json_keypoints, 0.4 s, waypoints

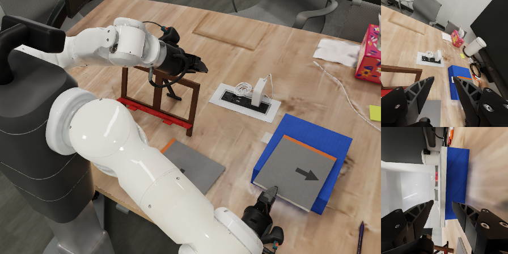R 273 -477 84, 99 -9 -11, -11 1 -99, 41. L 410 -177 305, 64 -44 -63, -11 -86 49, 43. Camera -346 -552 1009, 59 31 -74, 47 -88 0
{"right": {"points": [154.1, -465.7, 96.9, 276.1, -477.4, 114.6, 269.7, -476.6, 53.7]}, "left": {"points": [332.7, -123.9, 380.5, 406.2, -203.7, 320.3, 413.0, -149.6, 289.6]}}

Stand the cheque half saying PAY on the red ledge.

{"right": {"points": [178.8, -469.2, 95.5, 300.3, -481.9, 109.8, 294.8, -481.6, 56.4]}, "left": {"points": [332.8, -123.7, 380.4, 406.1, -203.4, 320.1, 413.0, -149.6, 289.4]}}
